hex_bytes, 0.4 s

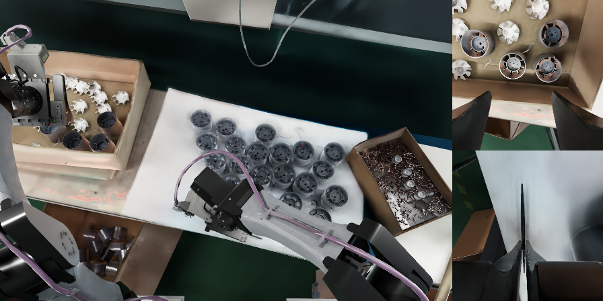R 30 793 142, -14 99 3, 33 2 94, 4. L -382 621 362, 1 82 57, 100 0 -1, 66. Camera 814, 0 91 41, 100 0 0

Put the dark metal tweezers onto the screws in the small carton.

78686B4317F97938B1FFF8008008008008008003D5
